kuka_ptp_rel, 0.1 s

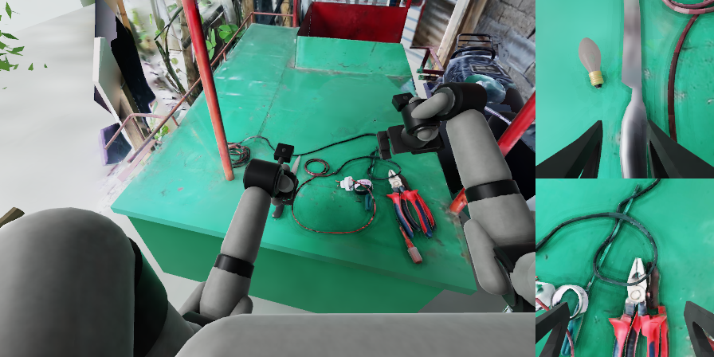R joints -17 21 2 -108 37 89 19, 588 -278 141, 49 -11 -87, 5 -99 15, 89. L joints 6 -2 -22 -116 -7 75 -1, 545 25 36, 56 -19 -80, -32 -95 0, 35. Torso joints 648. Base. Camera 66 58 578, 70 0 -72, 0 -100 -1

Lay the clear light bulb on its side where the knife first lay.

L: PTP_REL {A1 -1.38, A2 -0.35, A3 0.63, A4 1.83, A5 0.00, A6 -0.51, A7 -0.49}
L: GRIP(35.4)
